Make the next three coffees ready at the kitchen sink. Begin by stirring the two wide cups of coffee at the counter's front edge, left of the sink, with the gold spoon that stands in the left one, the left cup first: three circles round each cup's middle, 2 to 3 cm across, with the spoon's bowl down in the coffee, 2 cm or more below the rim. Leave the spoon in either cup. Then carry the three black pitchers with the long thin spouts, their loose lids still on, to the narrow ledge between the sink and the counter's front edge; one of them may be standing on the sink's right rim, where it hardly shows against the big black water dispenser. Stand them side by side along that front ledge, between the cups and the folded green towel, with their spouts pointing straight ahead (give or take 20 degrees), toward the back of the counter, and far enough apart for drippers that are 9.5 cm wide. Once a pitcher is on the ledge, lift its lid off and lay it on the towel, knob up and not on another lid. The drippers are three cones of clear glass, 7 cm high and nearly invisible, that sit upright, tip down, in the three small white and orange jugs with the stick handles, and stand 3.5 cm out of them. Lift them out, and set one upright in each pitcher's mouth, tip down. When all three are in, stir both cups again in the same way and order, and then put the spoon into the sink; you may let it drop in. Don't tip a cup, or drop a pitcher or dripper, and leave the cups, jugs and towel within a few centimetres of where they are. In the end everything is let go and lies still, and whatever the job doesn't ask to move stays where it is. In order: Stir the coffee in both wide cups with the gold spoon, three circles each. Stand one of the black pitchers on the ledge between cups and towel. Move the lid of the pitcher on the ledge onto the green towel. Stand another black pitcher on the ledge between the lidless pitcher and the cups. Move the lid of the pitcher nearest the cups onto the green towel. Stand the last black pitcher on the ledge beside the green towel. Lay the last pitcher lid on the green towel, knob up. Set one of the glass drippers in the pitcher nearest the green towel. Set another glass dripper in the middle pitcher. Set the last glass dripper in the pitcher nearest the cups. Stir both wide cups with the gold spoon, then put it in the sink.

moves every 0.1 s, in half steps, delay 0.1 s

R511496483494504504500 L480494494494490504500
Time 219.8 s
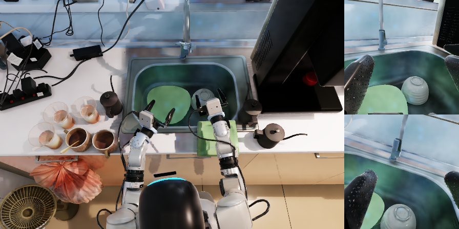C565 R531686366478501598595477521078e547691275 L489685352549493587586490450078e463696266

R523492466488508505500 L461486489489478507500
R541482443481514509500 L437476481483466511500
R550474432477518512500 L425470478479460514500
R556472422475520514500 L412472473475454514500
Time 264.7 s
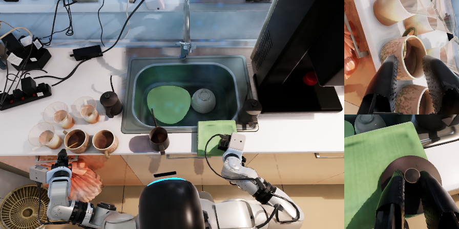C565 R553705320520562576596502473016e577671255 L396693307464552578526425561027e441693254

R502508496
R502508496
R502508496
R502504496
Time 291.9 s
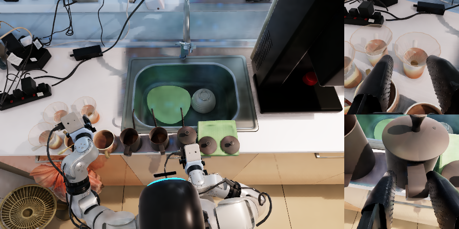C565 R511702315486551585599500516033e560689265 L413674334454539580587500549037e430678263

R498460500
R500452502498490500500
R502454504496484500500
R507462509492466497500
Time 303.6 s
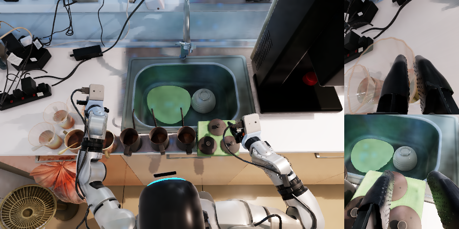C565 R553680331478548585597502525039e581657252 L417682360456548576585550518008e437661282

hold
L519498493500510502492
L537496485500518502492
L572496472500532500492
L595496461498542498492
L620490451500554498492
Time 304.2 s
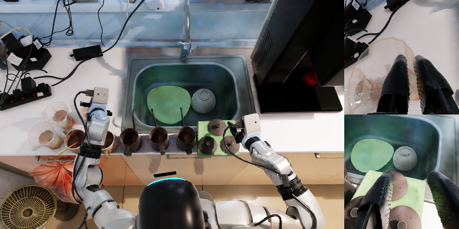C565 R553680331478548585597502525039e581657252 L424682357465548580586551508008e434663279

L637486447500560498492
L647488441498564498492
L647488437498564498492
L642492435496564500492
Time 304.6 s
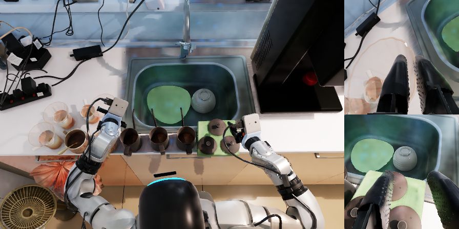C565 R553680331478548585597502525039e581657252 L448679349495547588584550477008e430664274

L640492435496564500492
L638494435496562500492
L638496433496562500492
L632498434496560500492
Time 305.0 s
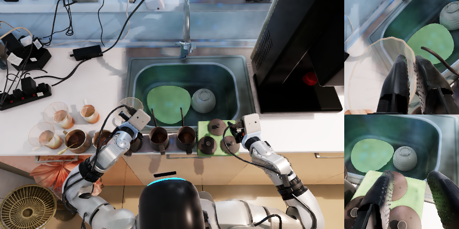C565 R553680331478548585597502525039e581657252 L473676338529547583569550447008e429663274

L625498438496558500492
L600502452496546500492
L575502464496534500492
L535504483498516502493
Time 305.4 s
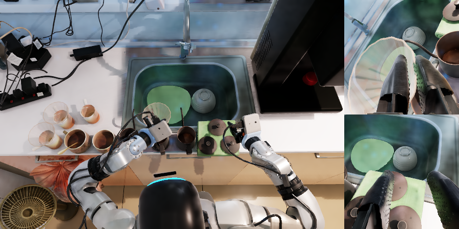C565 R553680331478548585597502525039e581657252 L494674328555548568548549427008e433662278

L513504493498506500492
L500506500
L498504502
L498506502
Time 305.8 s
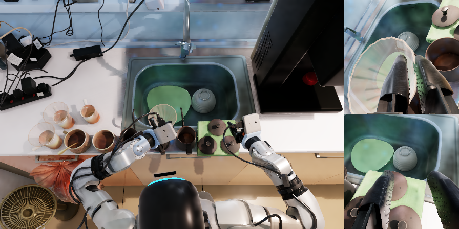C565 R553680331478548585597502525039e581657252 L498674326559548565543549424008e434662280

L498506502
L498504502
hold
hold
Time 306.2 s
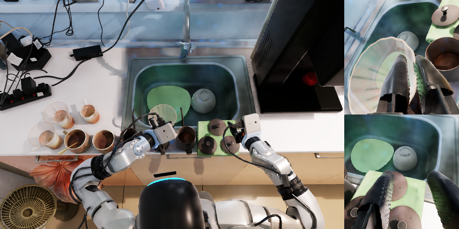C565 R553680331478548585597502525039e581657252 L497674326559549565543548424008e434662280

L527510488498514500493
L556516474500528500492
L581524462500538500493
L592524459502542500492
L573534468502534502493
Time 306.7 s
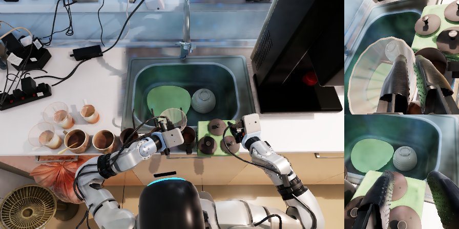C565 R553680331478548585597502525039e581657252 L508678322569549554531547417008e437664281

L548544478502524502493
L523550488502512502493
L513552493500508500493
L506548496
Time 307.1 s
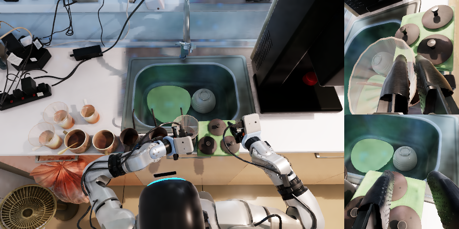C565 R553680331478548585597502525039e581657252 L516685318575549544519547414008e440667283

L504544498
L502526498
L504510496
hold
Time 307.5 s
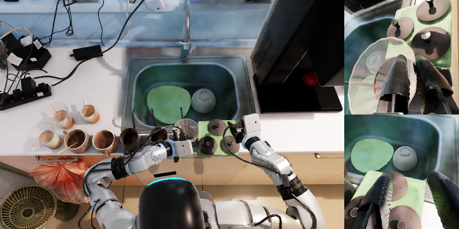C565 R553680331478548585597501525039e581657252 L516692318576549543518548414008e440671281

hold
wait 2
L500500498500500500515
L500500498500500500515
L500500498500500500511
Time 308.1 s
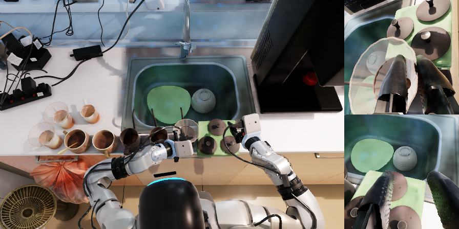C565 R553680331478548585597501525039e581657252 L516692318576549543518548414015e440671281

hold
hold
hold
L487488491
L473476484
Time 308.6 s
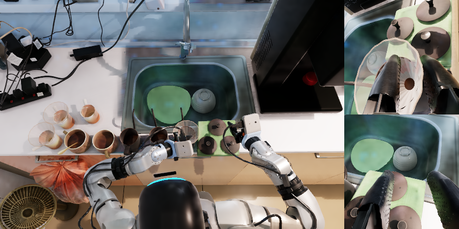C565 R553680331478548585597501525039e581657252 L516692317576549544518548414021e440670281

L466466479
L464464479498498498500
L449472488498488498500
L436482493500480498500
